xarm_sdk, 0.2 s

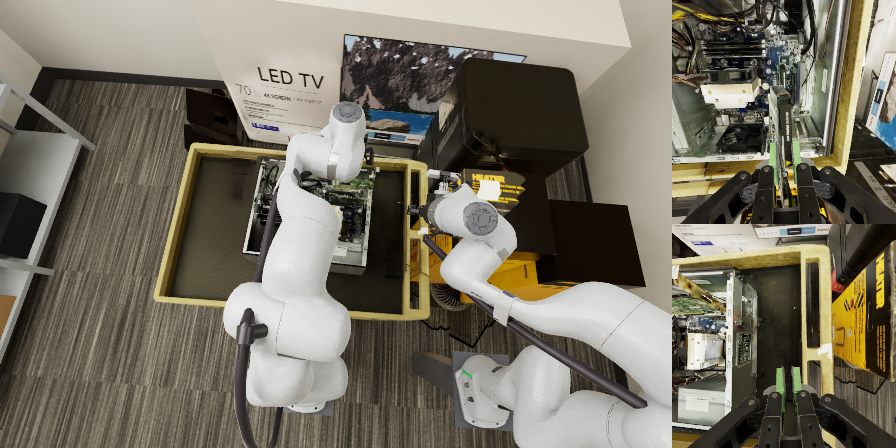R 492 -17 312, 38 11 -92, 2 -99 -11, 10. L 611 216 275, 3 -2 -100, 100 0 3, 17. Camera 146 218 1218, 30 2 -95, 7 -100 0
right.set_servo_cartesian([491.5, -17.4, 311.6, -173.1, -22.5, -1.3])
right.set_gripper_position(99)
left.set_servo_cartesian([611.1, 216.0, 275.1, 178.4, 1.2, 90.1])
left.set_gripper_position(167)

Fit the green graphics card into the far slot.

right.set_servo_cartesian([518.1, -27.3, 299.1, -172.1, -14.8, -2.5])
right.set_gripper_position(47)
left.set_servo_cartesian([631.5, 244.6, 269.9, 170.4, 0.2, 89.0])
left.set_gripper_position(0)
